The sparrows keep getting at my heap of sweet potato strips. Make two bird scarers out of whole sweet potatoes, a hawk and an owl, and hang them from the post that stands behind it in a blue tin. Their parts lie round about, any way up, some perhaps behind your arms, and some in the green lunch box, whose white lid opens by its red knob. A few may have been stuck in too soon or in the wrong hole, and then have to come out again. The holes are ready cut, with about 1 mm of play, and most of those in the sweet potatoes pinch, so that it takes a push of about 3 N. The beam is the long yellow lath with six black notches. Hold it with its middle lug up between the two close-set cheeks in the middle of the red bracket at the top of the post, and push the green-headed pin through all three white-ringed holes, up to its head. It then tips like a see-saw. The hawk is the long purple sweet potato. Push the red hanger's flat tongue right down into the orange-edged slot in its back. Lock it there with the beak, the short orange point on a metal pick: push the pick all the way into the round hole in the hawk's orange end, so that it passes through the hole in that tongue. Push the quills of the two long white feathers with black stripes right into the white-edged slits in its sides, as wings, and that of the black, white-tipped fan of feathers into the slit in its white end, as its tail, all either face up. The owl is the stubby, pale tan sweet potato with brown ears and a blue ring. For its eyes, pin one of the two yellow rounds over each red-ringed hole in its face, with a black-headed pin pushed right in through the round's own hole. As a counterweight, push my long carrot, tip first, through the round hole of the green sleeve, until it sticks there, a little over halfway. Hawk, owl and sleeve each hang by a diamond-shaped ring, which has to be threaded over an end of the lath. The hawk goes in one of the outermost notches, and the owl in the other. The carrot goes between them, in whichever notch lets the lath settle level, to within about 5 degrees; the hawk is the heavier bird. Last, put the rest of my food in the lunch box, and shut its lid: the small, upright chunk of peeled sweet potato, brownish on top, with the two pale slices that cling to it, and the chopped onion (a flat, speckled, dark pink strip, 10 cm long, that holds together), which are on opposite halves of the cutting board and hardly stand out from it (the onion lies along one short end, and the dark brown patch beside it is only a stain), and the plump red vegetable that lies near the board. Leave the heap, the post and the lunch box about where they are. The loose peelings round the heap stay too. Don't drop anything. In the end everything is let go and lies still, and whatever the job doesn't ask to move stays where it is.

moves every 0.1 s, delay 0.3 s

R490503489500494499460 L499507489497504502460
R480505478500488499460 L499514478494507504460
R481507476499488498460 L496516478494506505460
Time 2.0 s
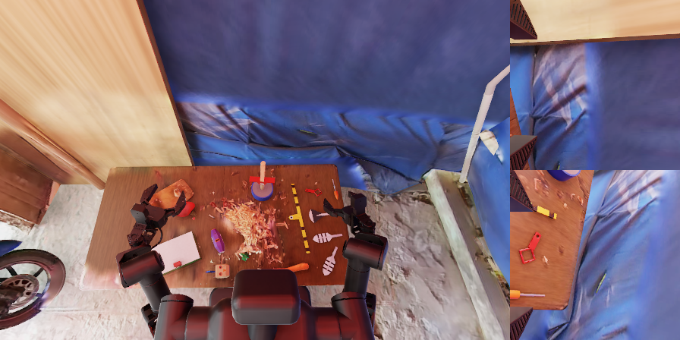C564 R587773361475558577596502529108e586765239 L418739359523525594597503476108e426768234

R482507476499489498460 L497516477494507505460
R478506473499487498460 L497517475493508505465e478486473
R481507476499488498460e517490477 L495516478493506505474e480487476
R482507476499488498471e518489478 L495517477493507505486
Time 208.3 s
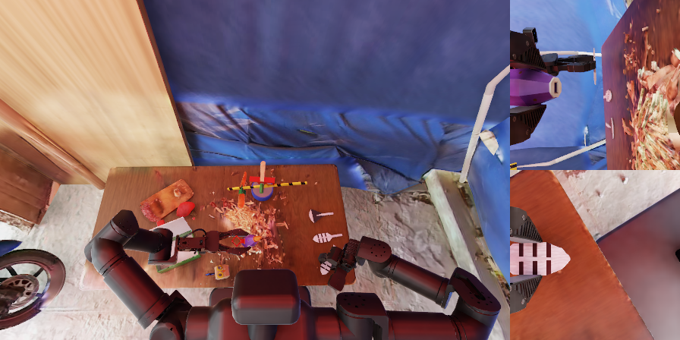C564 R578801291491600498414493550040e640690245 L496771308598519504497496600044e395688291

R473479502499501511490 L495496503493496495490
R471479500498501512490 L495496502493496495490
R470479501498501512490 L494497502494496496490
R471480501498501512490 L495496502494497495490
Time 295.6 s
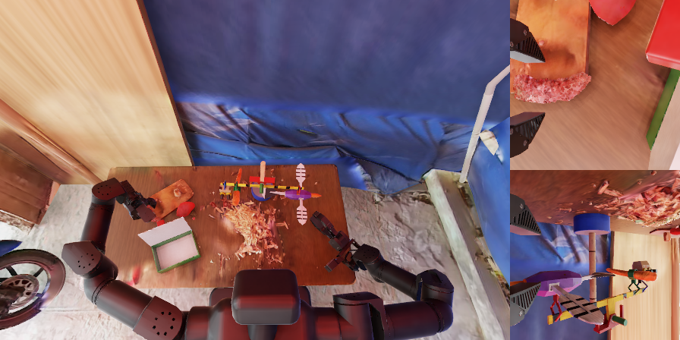C564 R564784342433499575502400500061e635717251 L372798348491599510426500432063e383707274

L501508497
L501507497
L501508497500499500500
L501508497
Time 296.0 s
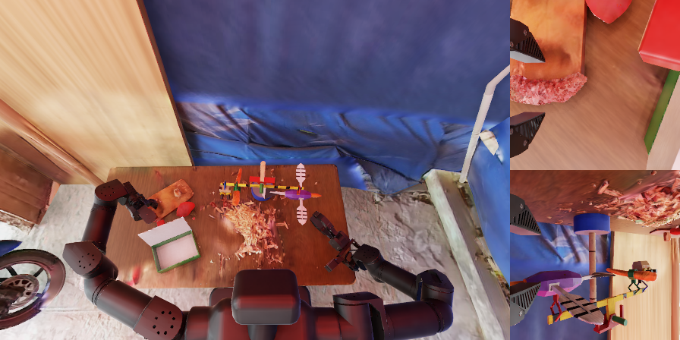C564 R564784342433499575502400500061e635717251 L373800348491599510426500432063e383708274

L500508497
L500508498
L500507498
L500508499
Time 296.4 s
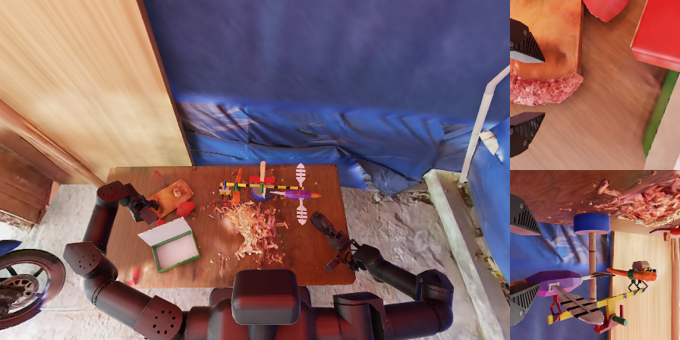C564 R564784342433499575502400500061e635717251 L373802347491599511427501432063e383708273

L499509500
L499508499
L499507499
L499509499
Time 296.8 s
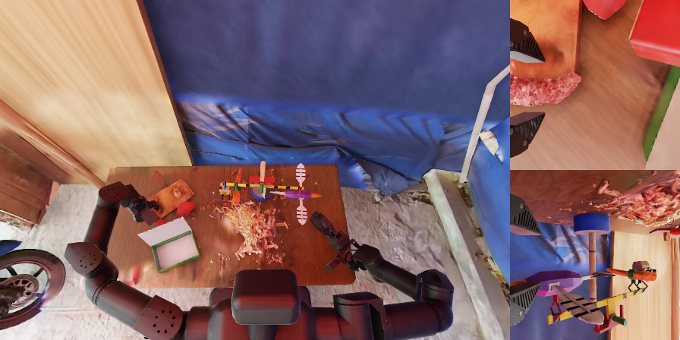C564 R564784342433499575502400500061e635717251 L373804347491599511427501432063e383709274

L499508499
L499506498
L500504499
L500505499
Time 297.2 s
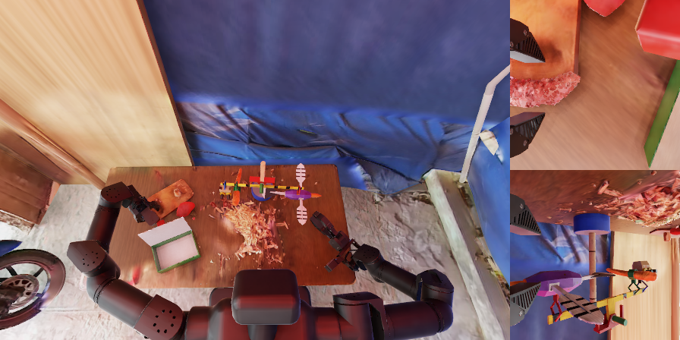C564 R564784342433499575502400500061e635717251 L373807347491599511427501432063e384710275

L500505499
L500505498
L500504499
L500504499
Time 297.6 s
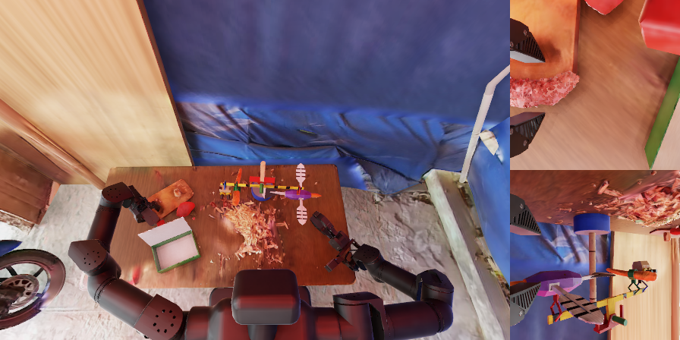C564 R564784342433499575502400500061e635717251 L373808347491599511427501432063e384710275

L500504499
L499505498
L499505499
L500504499
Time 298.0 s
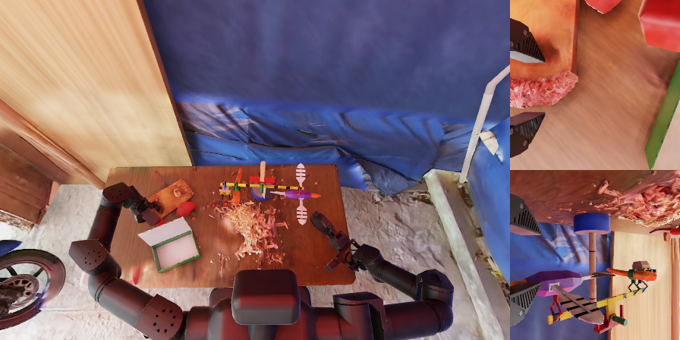C564 R564784342433499575502400500061e635717251 L373808347491599511427501432063e384711275

L500504499
L500504498
L500505498
L500505499
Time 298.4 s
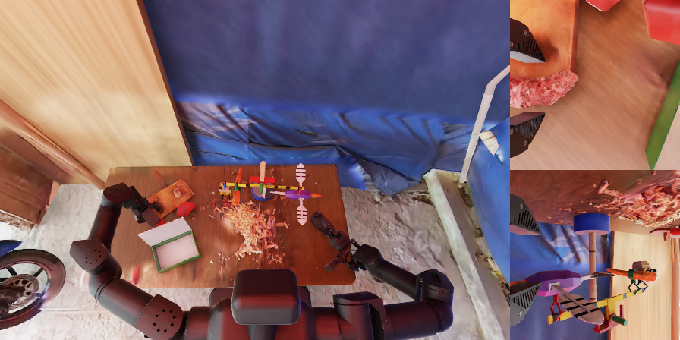C564 R564784342433499575502400500061e635717251 L373809347491599511427501432063e385711276

L500504499
L500500500
hold
hold
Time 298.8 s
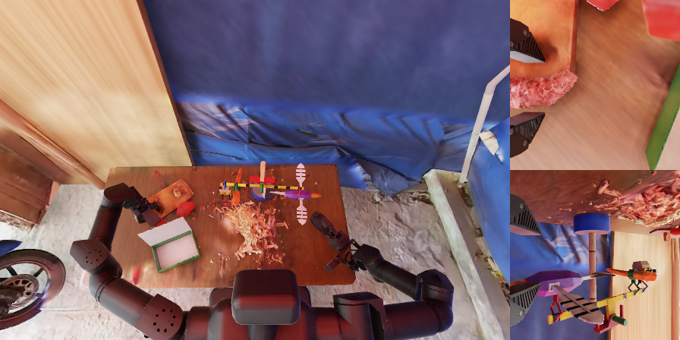C564 R564784342433499575502400500061e635717251 L373810347491599511427501432063e385711276

hold
hold
L500497500501500500460
L500495500501500500460
L499496500500500500460
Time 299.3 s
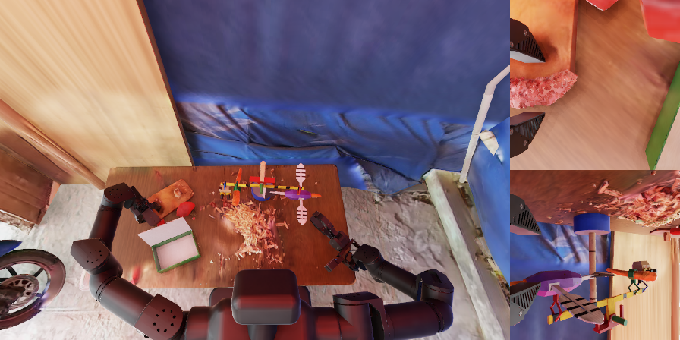C564 R564784342433499575502400500061e635717251 L373810347491599510427500432063e385711276

L499499500500500500463
L499500500500500500469
L500500500500500500470
L500500500500500500470
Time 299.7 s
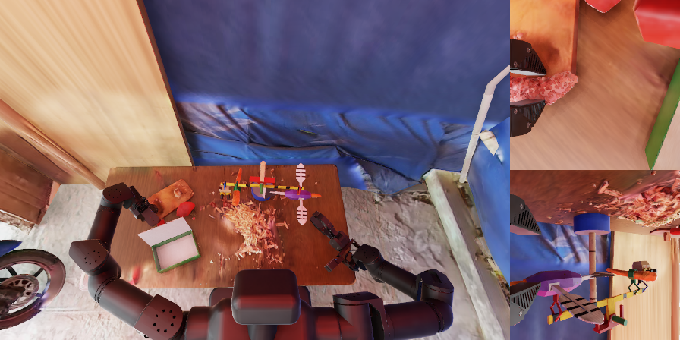C564 R564784342433499575502400500061e635717251 L373809347491599511427501432031e384711275

L500478500
L501456499
L503444499
L506446496502502499490
L508447491503505498490
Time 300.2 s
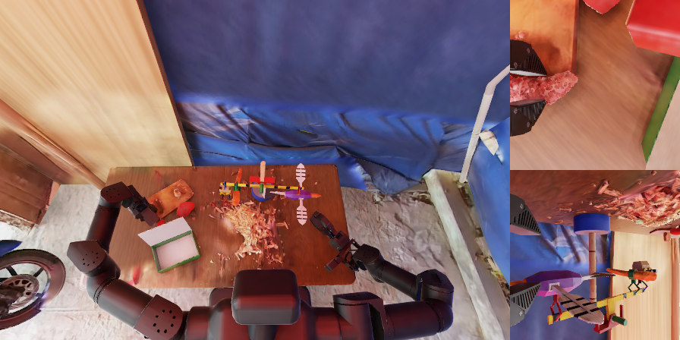C564 R564784342433499575502400500061e635717251 L373803346491599509427500432030e383709274

L509446488503507498490
L509447485504509498490
L510448485504510497490
L511454481504511498490
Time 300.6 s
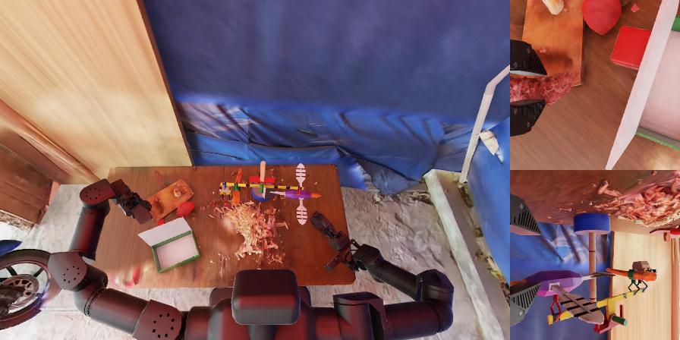C564 R564784342433499575502400500061e635717251 L375782343493599511424502435030e378703265

L512459480505512498490
L513468476505515498490
L514474475505516499490
L515481474505517500490
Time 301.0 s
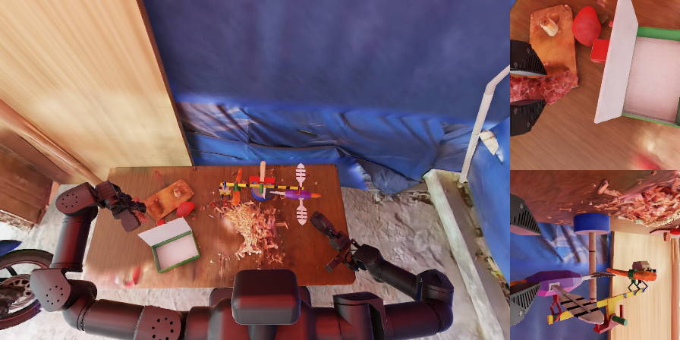C564 R564784342433499575502400500061e635717251 L379763335499599516416507447030e375698256

L515485474504517500490
L514491474503517501490
L513494475503517502490
L513498476502518502490
